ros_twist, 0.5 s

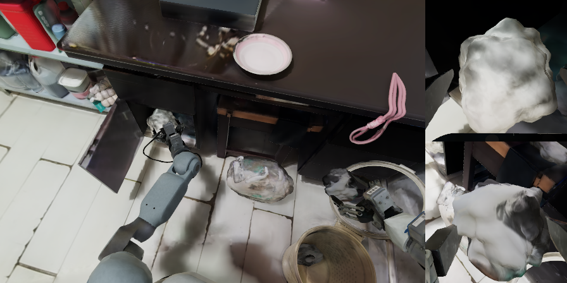R 439 -168 565, 58 57 -58, 80 -52 29, 80. L 570 515 279, 60 72 -33, 77 -64 -1, 101. Camera 111 81 1195, 44 18 -88, 39 -92 0

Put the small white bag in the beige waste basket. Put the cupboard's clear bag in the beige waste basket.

right_twist: {linear: {x: 0.000, y: 0.000, z: 0.001}, angular: {x: 0.00, y: -0.01, z: 0.01}}
right_gripper: {position: 0.040}
left_twist: {linear: {x: -0.006, y: -0.011, z: -0.002}, angular: {x: -0.02, y: 0.01, z: 0.13}}
left_gripper: {position: 0.101}
